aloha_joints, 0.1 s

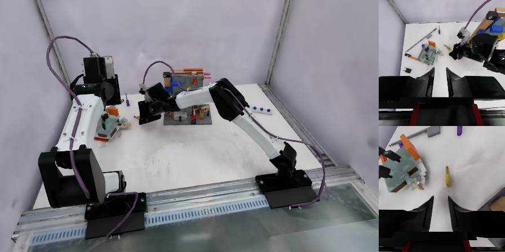R joints 49 146 117 -5 2 19, 434 200 41, 56 60 -56, 58 -78 -25, 38. L joints -3 49 54 -32 0 0, 288 291 268, 90 -4 -44, -4 -100 0, 30. Camera -472 137 727, 76 -14 -63, -17 -98 0
[-0.050, 0.851, 0.947, -0.551, -0.001, -0.006, 0.34, 0.857, 2.551, 2.043, -0.089, 0.027, 0.325, 0.43]

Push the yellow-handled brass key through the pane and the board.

[-0.050, 0.851, 0.947, -0.551, -0.001, -0.006, 0.34, 0.863, 2.531, 1.993, 0.131, 0.093, 0.181, 0.43]
